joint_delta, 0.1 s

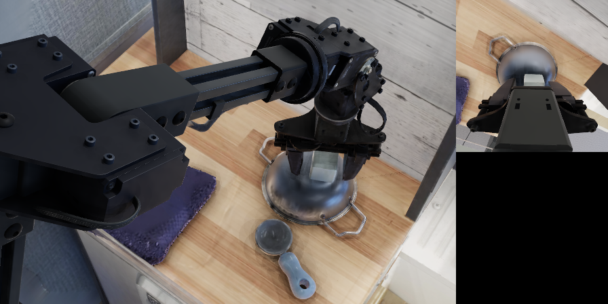R joints -8 24 7 2 58 -39, 360 -51 51, 2 0 -100, 49 -87 1, 45. Camera 35 -177 576, 44 33 -83, 60 -80 0

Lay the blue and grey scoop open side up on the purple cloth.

R494459499500547467501
